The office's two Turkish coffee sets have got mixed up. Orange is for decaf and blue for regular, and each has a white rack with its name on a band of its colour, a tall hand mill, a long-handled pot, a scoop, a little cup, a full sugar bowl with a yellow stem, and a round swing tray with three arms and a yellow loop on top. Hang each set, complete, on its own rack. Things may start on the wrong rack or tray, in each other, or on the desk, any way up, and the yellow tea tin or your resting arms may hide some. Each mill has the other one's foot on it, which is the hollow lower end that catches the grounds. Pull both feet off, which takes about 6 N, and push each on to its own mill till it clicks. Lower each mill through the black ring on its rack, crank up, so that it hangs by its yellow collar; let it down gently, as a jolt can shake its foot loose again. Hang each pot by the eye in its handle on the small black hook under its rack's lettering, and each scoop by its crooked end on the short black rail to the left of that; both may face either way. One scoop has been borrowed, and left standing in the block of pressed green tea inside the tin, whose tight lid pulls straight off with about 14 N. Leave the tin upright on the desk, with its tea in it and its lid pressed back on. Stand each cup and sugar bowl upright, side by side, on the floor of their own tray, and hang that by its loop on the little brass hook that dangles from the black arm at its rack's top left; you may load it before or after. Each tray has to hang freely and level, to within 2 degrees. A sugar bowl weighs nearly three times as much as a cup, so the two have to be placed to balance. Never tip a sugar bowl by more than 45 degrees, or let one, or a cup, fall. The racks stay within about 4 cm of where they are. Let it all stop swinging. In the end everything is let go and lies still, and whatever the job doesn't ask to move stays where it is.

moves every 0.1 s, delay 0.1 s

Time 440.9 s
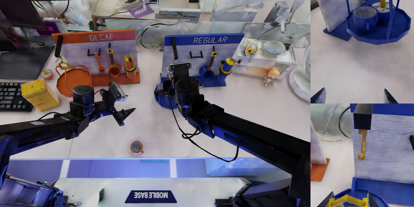C561 R515634353483537591598500518033 L478657336576544549554501416061

R506482504502510502490 L500497501
R504488503502506502490 L500497502
R503490503503504502490 L500498502
R503491503503503502490 L500498501
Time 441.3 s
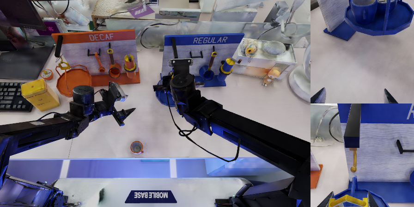C561 R516631353491537592600500510033 L478657336576543549554501416061

R502490503503502502490 L500498501
R502490503503502502490 L500498502
R502490503503502502490 L500498502
R502490503503502502490 L500498501
R502490503504502502490 L500498502
R502490503503502502490 L500498502
R502490503503502502490 L500498501
R502492503503502502490 L500498501
R502492503503502502490 L500498502
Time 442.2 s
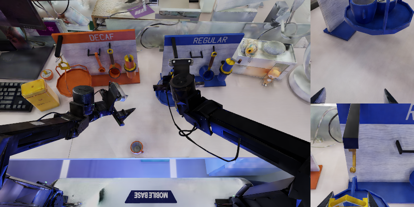C561 R516631353491537593600501509033 L478657336576544549554501416061

R502491503503502502490 L500498502
R502491503503502502490 L500497502
R502491503503502502490 L500498502
R502492503503502502490 L500498502
R502492503503502502490 L500497502
R501493502 L500497502
R501494502 L500498501
R501494502 L500498502
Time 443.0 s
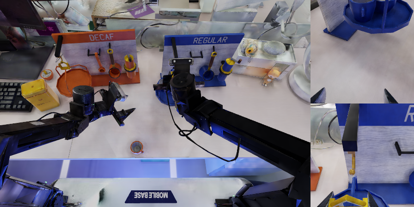C561 R517630353492536593600501508033 L478657336576544549554501416061

R501494502 L500497502
R501494502 L500498502
R501495501 L500498501
R501496501 L500497502
R501498500 L500498502
L500498501
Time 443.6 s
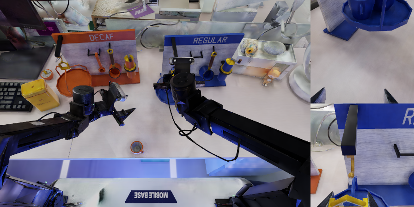C561 R517629354492535594600502507033 L478657336576544549554501416061

R500498502 L500497502
R500498503 L500498502
R500498505 L500498502
R499500507 L500497502
R499501507 L500497502
R498500507 L500498502
